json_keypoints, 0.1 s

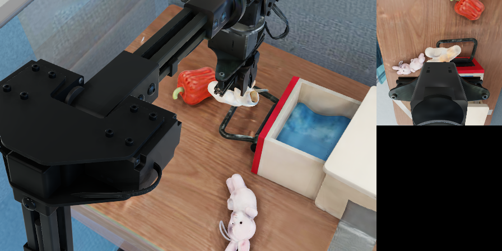R 349 46 156, 0 0 -100, 100 7 0, 9. Camera -8 -134 614, 48 34 -81, 58 -81 0
{"arm": {"points": [348.7, 46.6, 275.9, 334.5, 45.4, 155.9, 363.1, 47.4, 155.9]}}

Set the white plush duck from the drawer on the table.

{"arm": {"points": [326.3, 117.2, 257.7, 314.6, 115.2, 137.9, 336.0, 117.6, 137.6]}}
